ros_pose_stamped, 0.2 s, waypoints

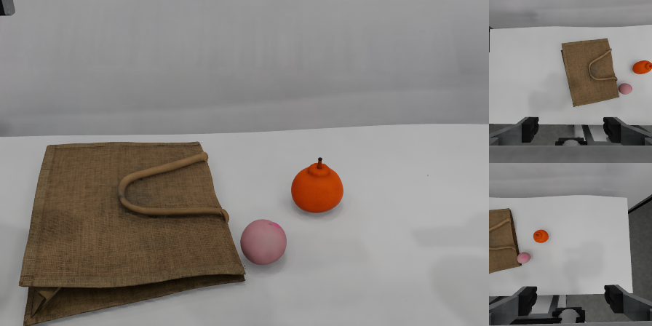R 337 -308 394, 4 -1 -100, -1 -100 1, 78. L 332 305 383, 0 0 -100, -1 -100 0, 78. Camera -233 24 516, 85 -4 -52, -5 -100 0
right_pose: {position: {x: 0.3372, y: -0.3076, z: 0.3940}, orientation: {x: 1.000, y: -0.005, z: 0.019, w: 0.006}}
right_gripper: {position: 0.0777}
left_pose: {position: {x: 0.3318, y: 0.3046, z: 0.3831}, orientation: {x: -1.000, y: 0.003, z: -0.002, w: 0.000}}
left_gripper: {position: 0.0780}

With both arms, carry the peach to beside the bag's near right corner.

right_pose: {position: {x: 0.3392, y: -0.2980, z: 0.3817}, orientation: {x: 1.000, y: -0.020, z: 0.009, w: 0.002}}
left_pose: {position: {x: 0.3303, y: 0.2928, z: 0.3715}, orientation: {x: -1.000, y: 0.019, z: -0.005, w: -0.002}}
